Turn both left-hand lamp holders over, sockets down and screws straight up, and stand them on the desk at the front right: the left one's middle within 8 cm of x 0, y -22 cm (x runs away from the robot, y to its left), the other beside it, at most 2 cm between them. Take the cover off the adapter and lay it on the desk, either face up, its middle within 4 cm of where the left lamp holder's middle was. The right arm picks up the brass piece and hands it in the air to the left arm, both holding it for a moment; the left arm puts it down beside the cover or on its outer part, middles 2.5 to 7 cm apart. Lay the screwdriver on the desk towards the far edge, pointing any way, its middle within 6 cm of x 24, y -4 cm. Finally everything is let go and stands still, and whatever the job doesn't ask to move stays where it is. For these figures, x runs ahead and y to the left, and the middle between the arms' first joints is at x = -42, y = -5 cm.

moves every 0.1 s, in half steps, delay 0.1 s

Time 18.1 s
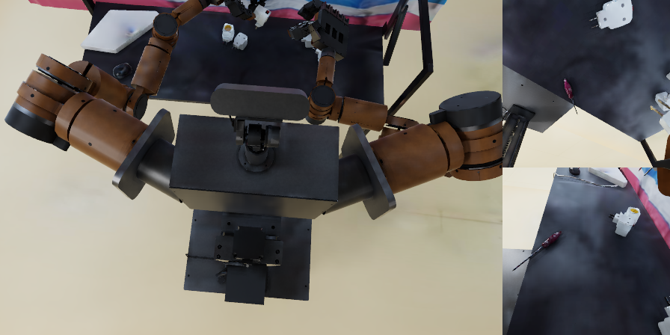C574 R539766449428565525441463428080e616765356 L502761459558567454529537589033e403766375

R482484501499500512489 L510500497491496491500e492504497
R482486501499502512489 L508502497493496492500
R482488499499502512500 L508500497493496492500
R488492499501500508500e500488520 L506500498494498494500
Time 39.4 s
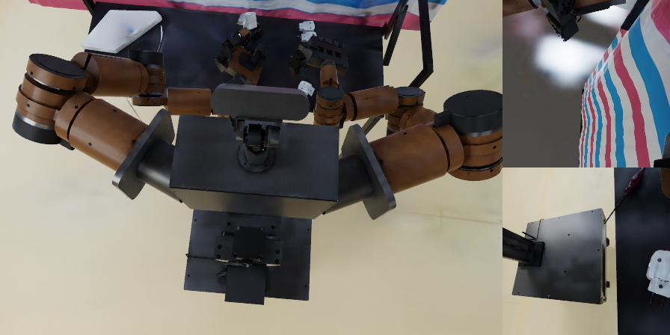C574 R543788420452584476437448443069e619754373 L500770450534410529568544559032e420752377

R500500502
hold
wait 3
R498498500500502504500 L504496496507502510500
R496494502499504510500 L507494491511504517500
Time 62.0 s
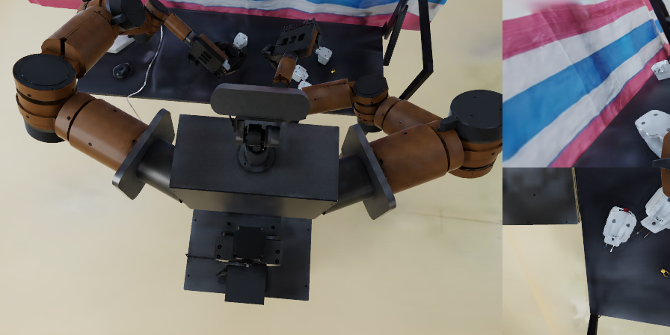C574 R542790432532593482427511432069e586739372 L482802450555529578584484448047e392717417

L496506500504502504500
L494510496504504504500
L494506498502504504500
L494508500504502504500
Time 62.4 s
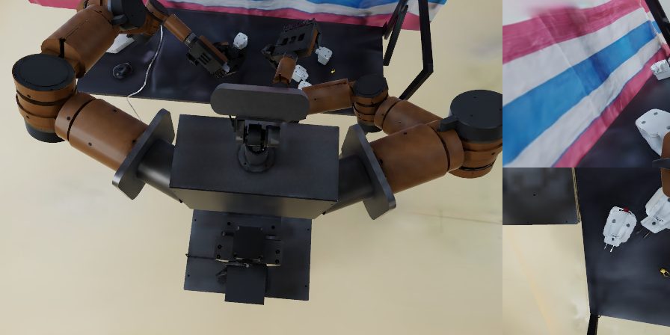C574 R542790432532593482427511432069e586739372 L482803450555528579583486446047e392715418

L496508500504502502500
L494508498502502504500
L496508498504502504500
L496504500
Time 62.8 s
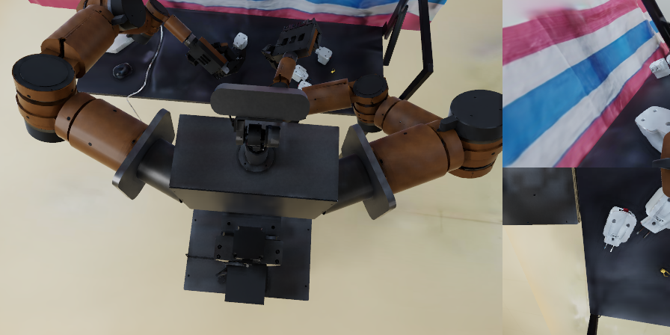C574 R542790432532593482427511432069e586739372 L481804450556526579583489445047e392715418

L496504500
L496504498
L496504498
hold
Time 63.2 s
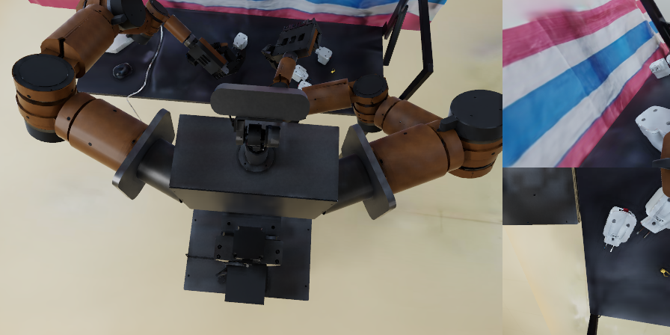C574 R542790432532593482427511432069e586739372 L481804450556525579583489445047e392715418

hold
hold
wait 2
L502502502
L504506504
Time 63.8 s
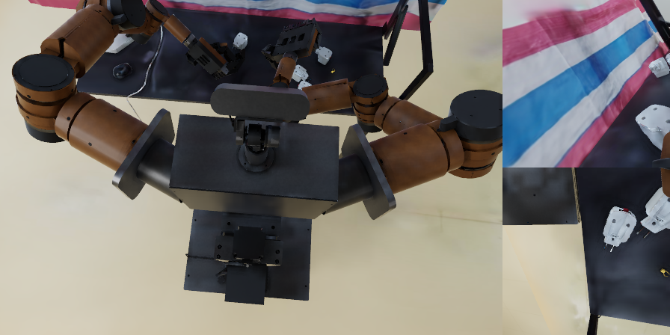C574 R542790432532593482427511432069e586739372 L481804450556526579583490445047e392715418

L504504502
L502504504
L502506506
L504506504
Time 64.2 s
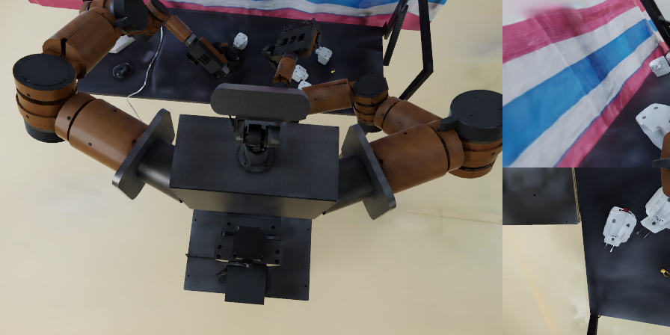C574 R542790432532593482427511432069e586739372 L482805451556526579583490445047e393717417

L504506504
L502506504
L502504502
L502502502
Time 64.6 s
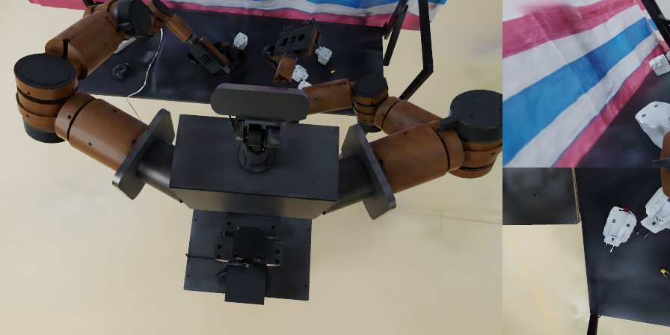C574 R542790432532593482427511432069e586739372 L482806452556526579583490445047e395720416

L502502502
L502504502
L502504504
L502504504
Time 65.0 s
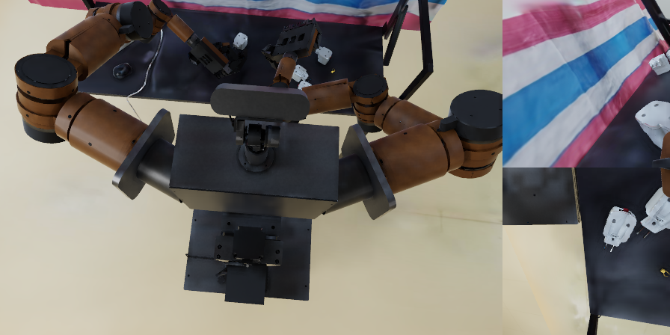C574 R542790432532593482427511432069e586739372 L483807453556526579583490445047e395722415

L502504502
L502504502
hold
L502502502
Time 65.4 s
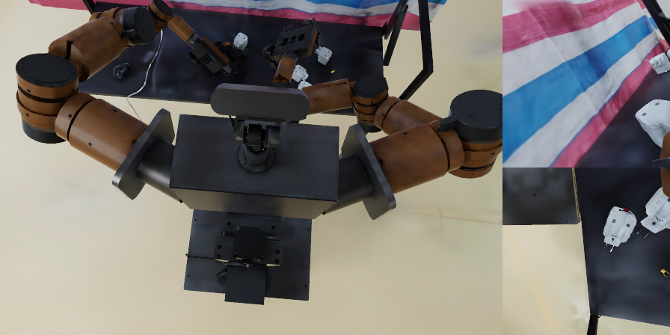C574 R542790432532593482427511432069e586739372 L483807453556526579583490445047e396725414

L502502504
L502504502
hold
hold
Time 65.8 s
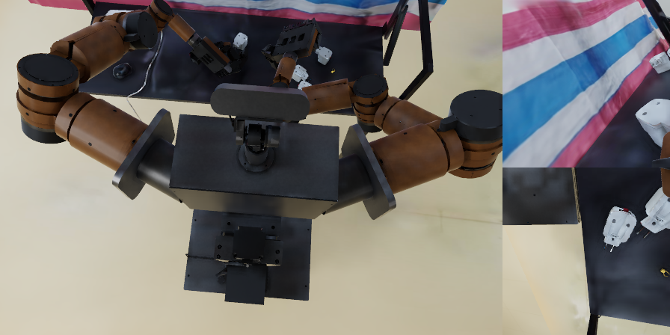C574 R542790432532593482427511432069e586739372 L484808454556526579583490445047e397727413

hold
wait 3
Le507484510
Le522460518
L498504498e541456515
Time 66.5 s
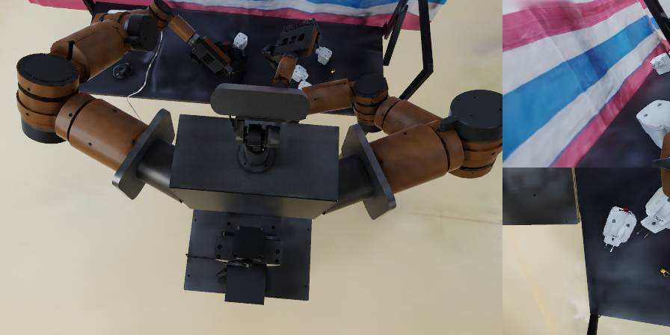C574 R542790432532593482427511432069e586739372 L484807454556525579583489445047e399725414

L494508498e557464506
L494512498e566474495
L492514499504502506500
L494512496506504504500
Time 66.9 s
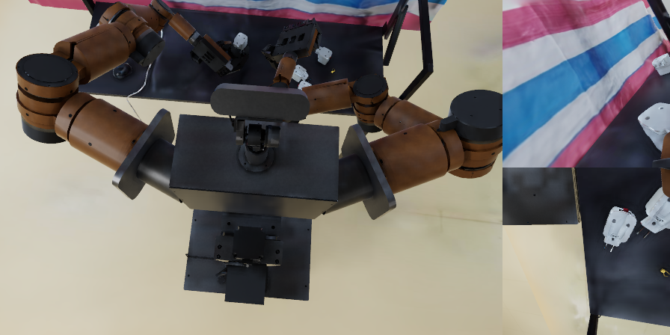C574 R542790432532593482427511432069e586739372 L484807455555527579583488446047e406719415

L499506492
L500504494
hold
L499498508
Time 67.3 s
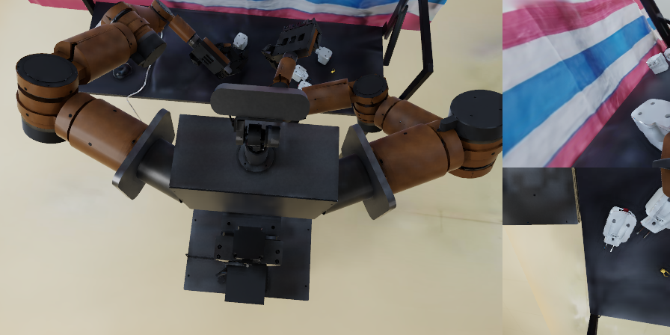C574 R542790432532593482427511432069e586739372 L484808453557526578582489444047e408719415

L499498510
L498500506
hold
hold
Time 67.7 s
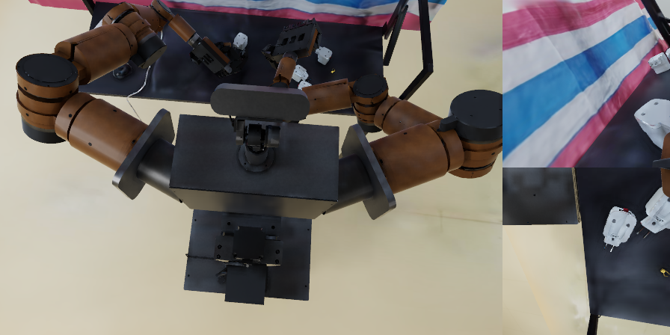C574 R542790432532593482427511432069e586739372 L484808454557526578582490444047e408718415

hold
hold
L502502502500500500480
L506502502500500500480
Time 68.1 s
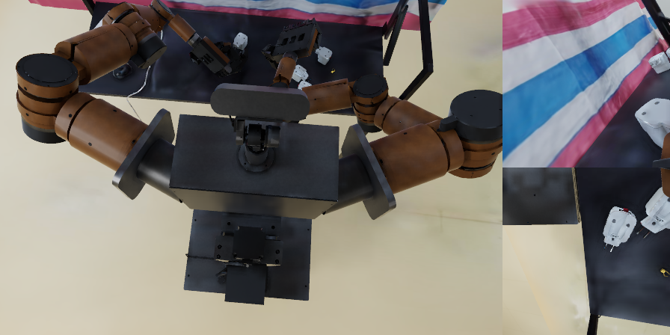C574 R542790432532593482427511432069e586739372 L484808454556526578582490444037e408719415

L506502502
L504502502500500500486
L500502500500500500486
hold
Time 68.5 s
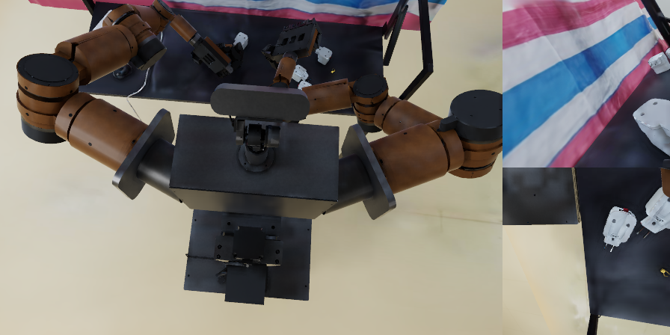C574 R542790432532593482427511432069e586739372 L485809454557526578582490444013e408720415

hold
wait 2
L500500498502502502500
L502500498502506506500
L504498496505510508500
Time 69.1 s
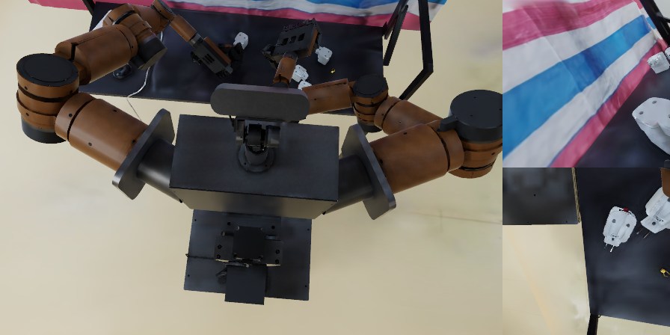C574 R542790432532593482427511432069e586739372 L485809454557526578582491443013e409719415

L500498494509512509500
L502498496507510508500
L502498496504510506500e498500502
L500500496507510508500
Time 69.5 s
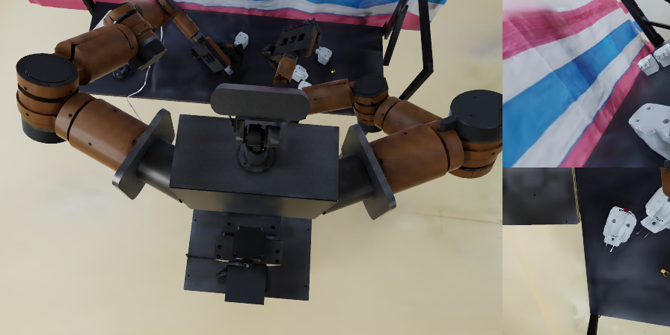C574 R542790432532593482427511432069e586739372 L485808453561526574577498437013e410718415

L500500496507510508500
L502500496507510508500
L500502496507510508500
L502498496507512508500
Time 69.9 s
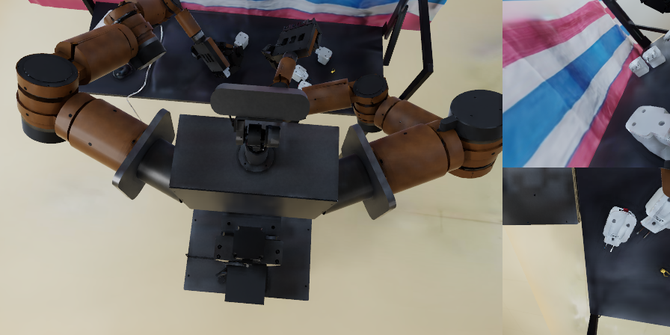C574 R542790432532593482427511432069e586739372 L485808452565526571572506431013e410717415

L502500496509512507500
L500502496509510507500
L502500496506510506500
L502500496506510506500e490506503
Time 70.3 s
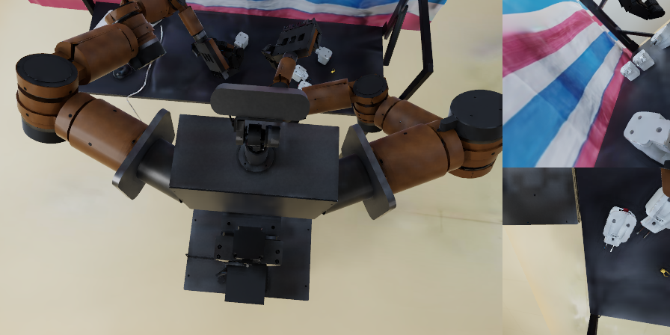C574 R542790432532593482427511432069e586739372 L486808451570526567566513426013e411716415

L498502498506508506500
hold
hold
hold
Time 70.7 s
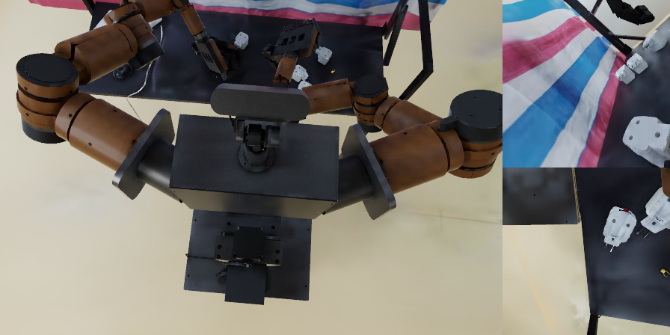C574 R542790432532593482427511432069e586739372 L486808451572526564562517424013e410717415

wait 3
L500500498500500500511
L498500494500500500511
L498498496498496498512
L498498496496492496509
L496500498493488492511
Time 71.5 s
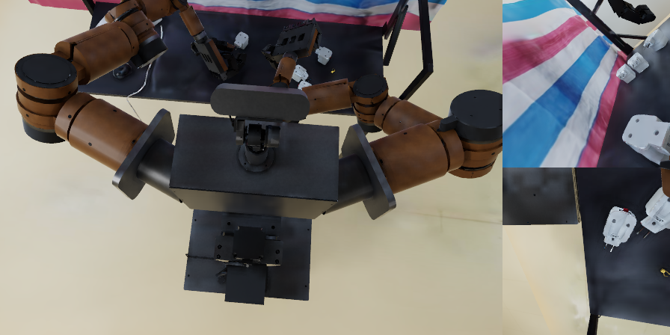C574 R542790432532593482427511432069e586739372 L485808450571526566564516425032e412714415

L496500502491486489508e490502503
L496500504489484489500e484508503
L496500506489484491500
L500500506491486491500
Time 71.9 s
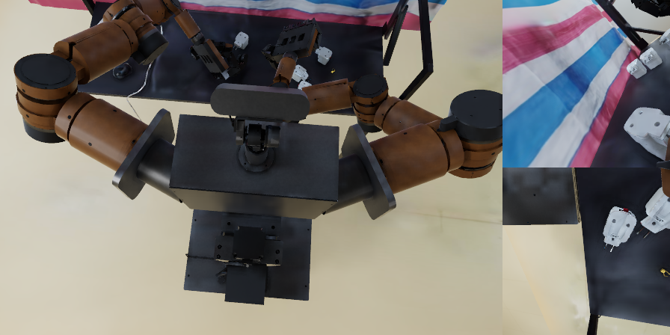C574 R542790432532593482427511432069e586739372 L484808451565525572573506432042e411714415

L500502506491486491500
L498502502496490494500
L498502502496492494500
L502500504493490492500
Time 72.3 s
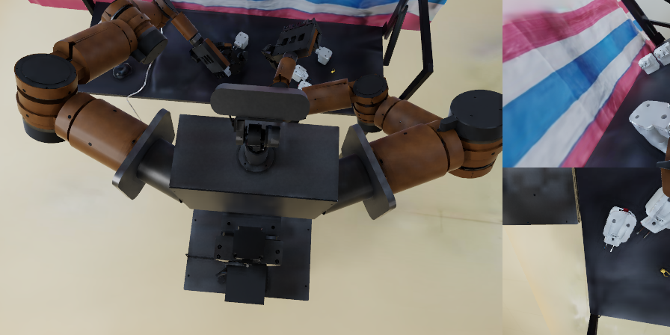C574 R542790432532593482427511432069e586739372 L484808453560525576579498439042e409715416

L500502504494490494500
L500500502496494496500
L502502502
L502502502498498498500
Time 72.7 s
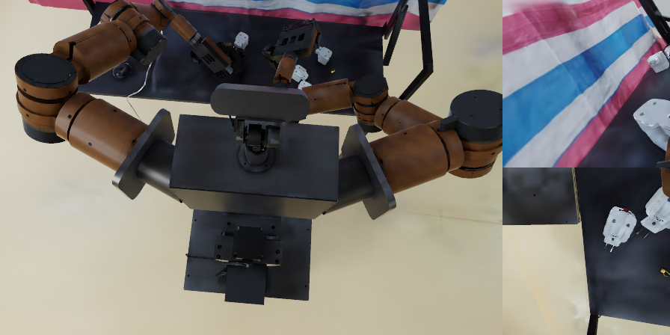C574 R542790432532593482427511432069e586739372 L484808454556526579582493444042e408717415

L502502500
L502500500498498498500
L502500502
hold
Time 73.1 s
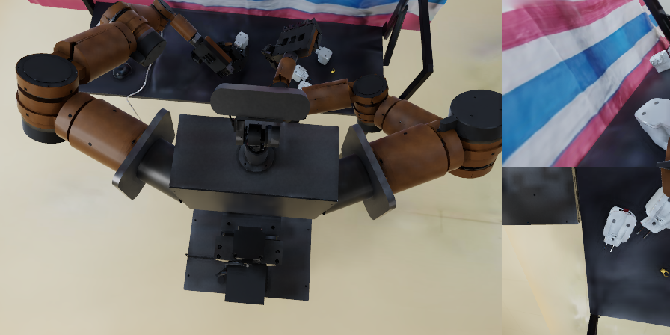C574 R542790432532593482427511432069e586739372 L485808455555526579583491445042e407719415

L502502500
hold
hold
hold
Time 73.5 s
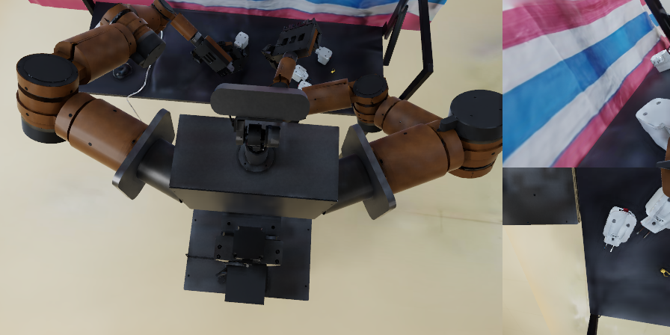C574 R542790432532593482427511432069e586739372 L485808455555526579583491445042e406720415

L502502500500500500485
L504502502500500500485
L504502500
L504500500
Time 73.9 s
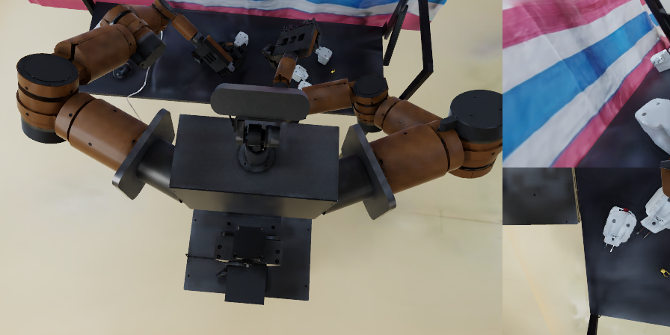C574 R542790432532593482427511432069e586739372 L486808455555526579583491445027e406721415

L504500502
hold
hold
L500500500500500500486
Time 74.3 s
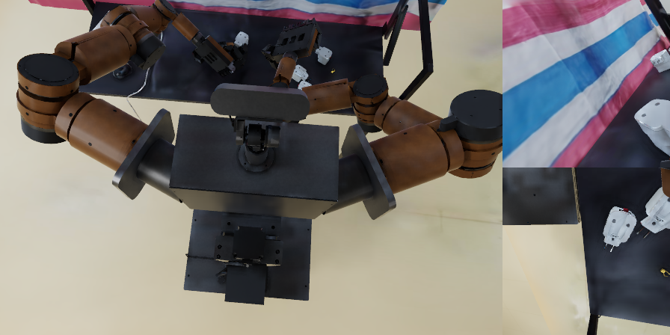C574 R542790432532593482427511432069e586739372 L486809456555526579583491445027e406722415

L500500500500500500486
hold
hold
hold
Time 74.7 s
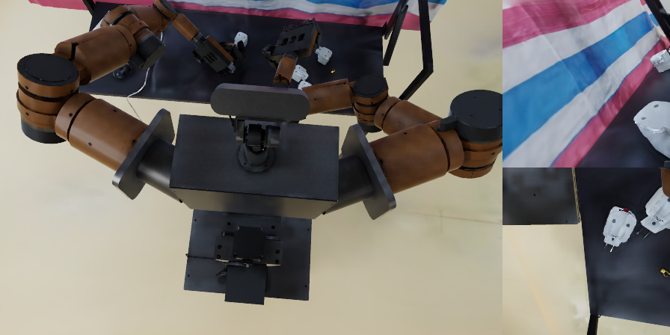C574 R542790432532593482427511432069e586739372 L486809456555526579583491445014e406721415

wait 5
L500500498502502502500
L500500496504506504500
L502498494505508508500
L499500492507510510500
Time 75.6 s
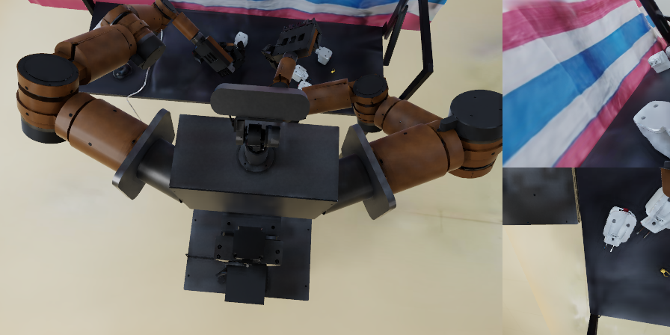C574 R542790432532593482427511432069e586739372 L486809455557526578582494443014e407721415

L502498494507512510500
L502500494507512510500
L500500496504508506500
L500500496504506506500
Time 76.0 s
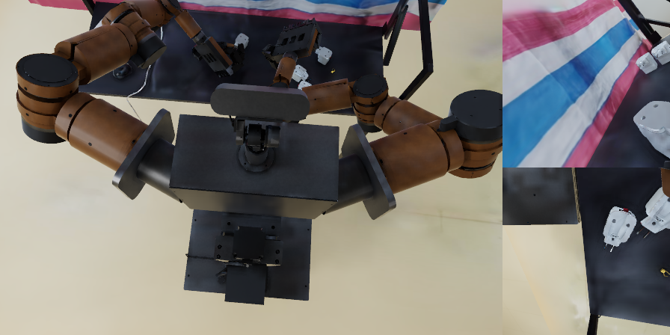C574 R542790432532593482427511432069e586739372 L486808454561527575577502436014e408718415

L500502494507508508500
L502498496504506506500
L500498498504506506500
L500500496505508508500
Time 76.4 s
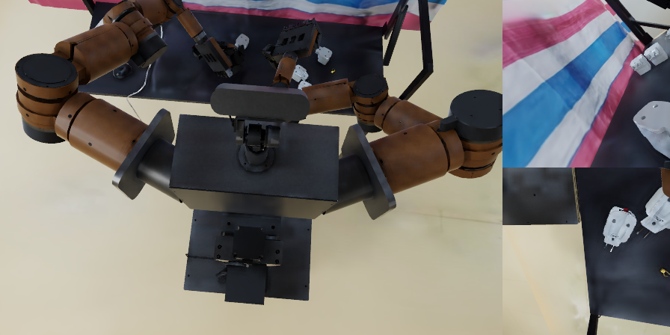C574 R542790432532593482427511432069e586739372 L486809453563527573574507433014e410716415

L502500496505508508500
L500500496506508506500
L500500494506508506500
L502500496505508508500e498500500
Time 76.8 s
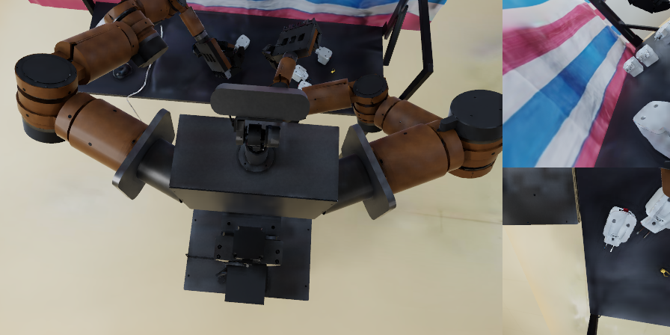C574 R542790432532593482427511432069e586739372 L486809452566527570569514429014e411715415

L500500496505508508500e494506500
L498500496506508506500
L502498498506508506500
L502500496504508506500
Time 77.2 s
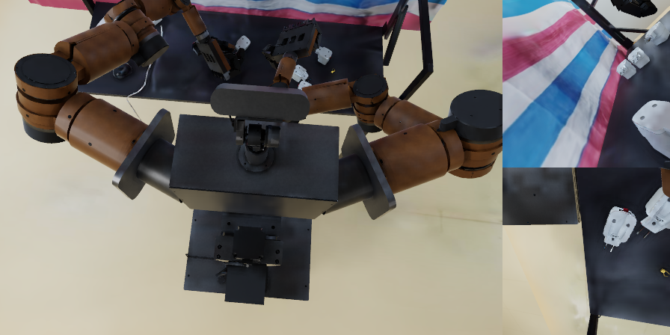C574 R542790432532593482427511432069e586739372 L486809451568528567564520426014e412714415

L500500496504506506500
hold
Le496506500
Le494508500
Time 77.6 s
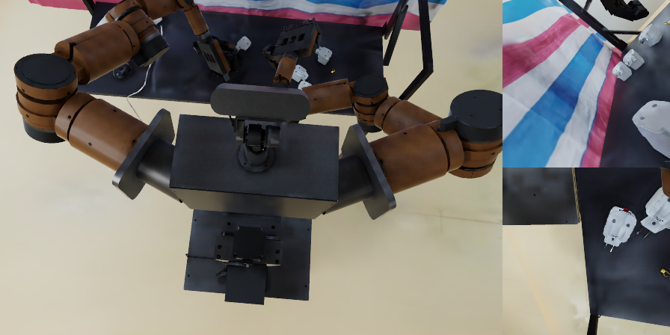C574 R542790432532593482427511432069e586739372 L486809450570529566561524424014e413714415

hold
hold
hold
hold
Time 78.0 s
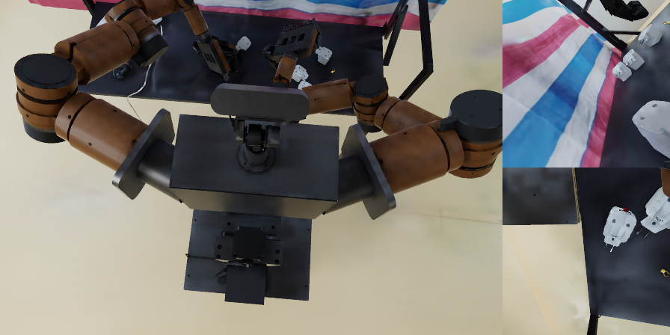C574 R542790432532593482427511432069e586739372 L486809450570529565561524424014e412714415

hold
hold
R495496508502498502500e502500502 Le492510501
R478490532510492505500e504498506 Le492510501
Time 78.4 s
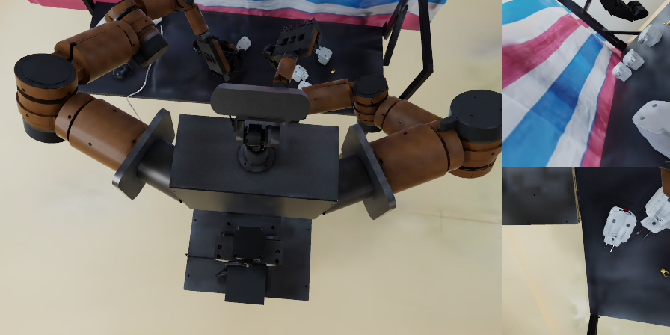C574 R542790432532593482427512432069e586739372 L486809450570529565561524424014e412714415

R460480557519482509500e509498509
R444468575527472510500e515498515
R430460582531466510500e517496517
R418456579533458505500e518496519
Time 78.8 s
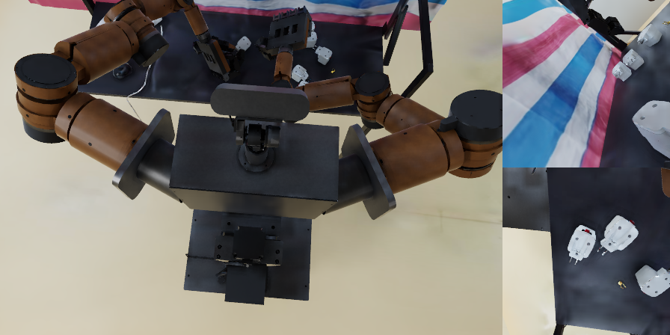C574 R531785446526597503439518423069e589738374 L486809450570529565561524424014e411715415

R411462565530452502500e522496520
R412476549526448496500e524494520
R418496532521448488500e524494520
R435520515514450479500e522494518
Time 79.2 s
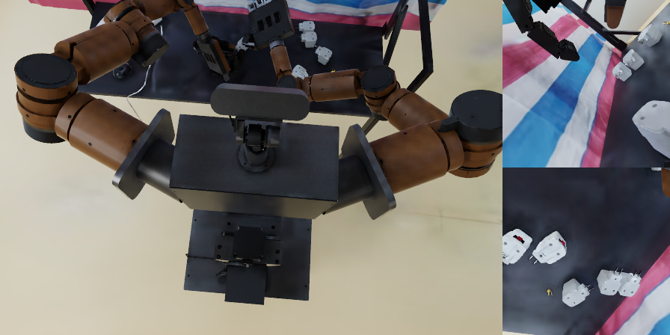C574 R510778458518593532472536411069e593737379 L486809450570529565561524424014e411715415

R454544504510454473500e524494520
R476560502506462471500e521494516
R496566500502468470500e519496515
R510564499498476472500e519496513
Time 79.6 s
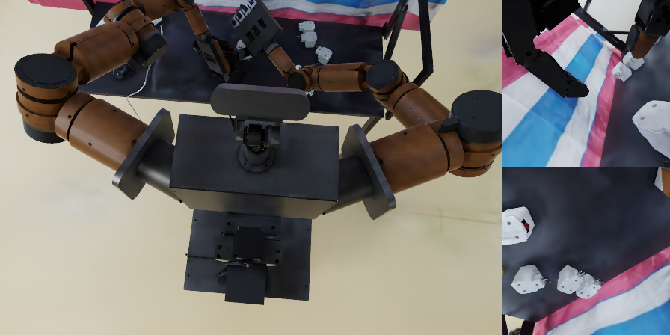C574 R500789459523587544512543410069e597736382 L486809450570529565561524424014e411715415

R518550501498486478500e513496509
R512528503499492488500e506498506
R504510502e502500502
hold
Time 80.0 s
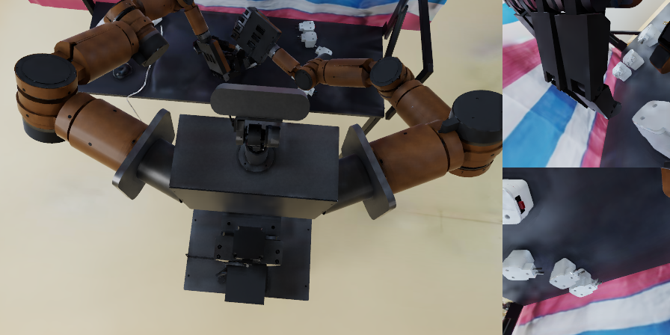C574 R503798459529584546527539412069e600735384 L486809450570529565561524424014e411715415

hold
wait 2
R496502500502496500500 Le494512500
R492502501504490498500 Le494512500
R488500503504486498500
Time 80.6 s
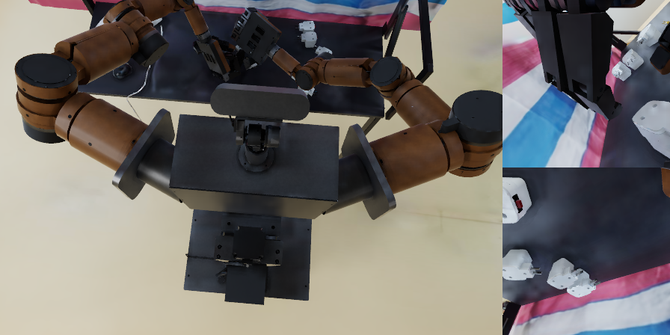C574 R502798458528584547529539413069e600735384 L486809450570529565561524424014e410716415

R484500505504484498500e498500500
R488500505506488496500e500506496
R490502503504490498500
R488502501502488500500
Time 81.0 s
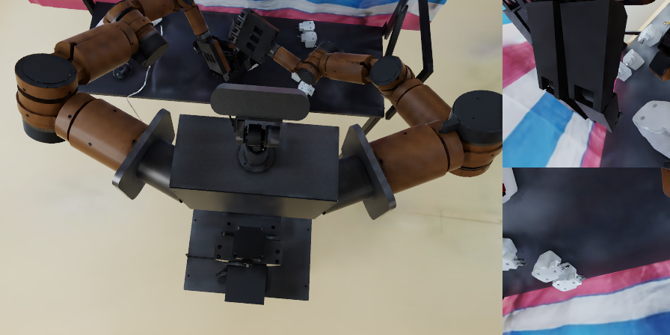C574 R499799459524582552539541418069e600734385 L486808450570529565561524424014e410716415

R490500503504488498500
R492500503504492498500
R494500502504494498500
R492502501502492498500e495508492
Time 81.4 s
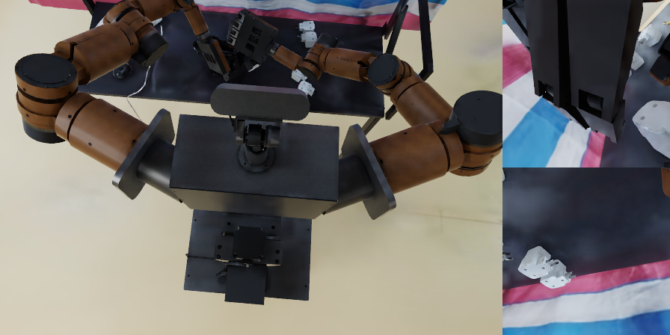C574 R497799459521580555545542422069e598733385 L486809450570529565561524424014e410717415

R492502503502492500500e493512489
R494502502502496500500
R494502502502496498500
R496502502
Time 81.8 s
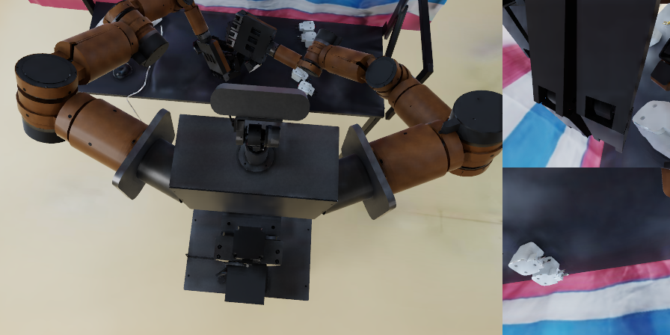C574 R496800460519580557550543424069e596734383 L486809450570529565561524424014e410717415

R498504502
R498506500
R498506500
R498504500
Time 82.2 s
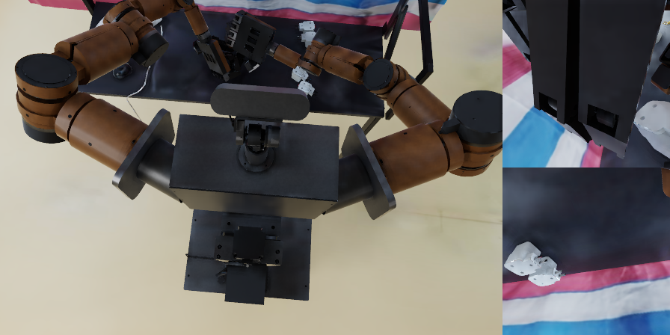C574 R495801460519580558550543425069e595735382 L486809450570529565561524424014e410717415

R500504500
R500504500
R498504500e493514485
R498504500e493514483
